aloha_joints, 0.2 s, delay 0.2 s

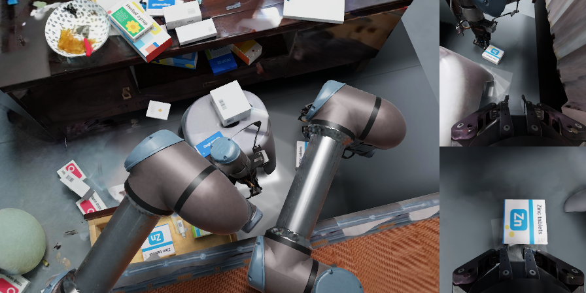R joints 53 -7 82 -157 -92 -18, 538 -511 25, -13 4 -99, 32 95 0, 33. L joints 36 -33 110 -177 -110 -152, 373 -199 251, -18 -32 -93, -97 -7 22, 32. Camera 67 2 1695, 31 -8 -95, -24 -97 0
[0.620, -0.581, 1.927, -3.092, -1.921, -2.650, 0.37, 0.919, -0.121, 1.433, -2.745, -1.612, -0.311, 0.37]

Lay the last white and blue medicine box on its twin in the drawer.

[0.610, -0.544, 1.899, -3.104, -1.919, -2.659, 0.36, 0.906, -0.131, 1.454, -2.729, -1.613, -0.253, 0.37]
